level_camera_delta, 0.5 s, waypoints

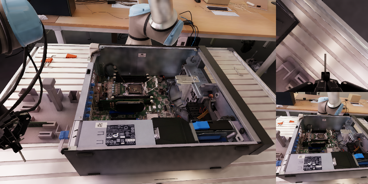R -277 389 165, 0 100 0, -69 0 -72, 2. Camera 484, 5 73 69, 100 -7 0

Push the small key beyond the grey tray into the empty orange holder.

R381484720500529500498
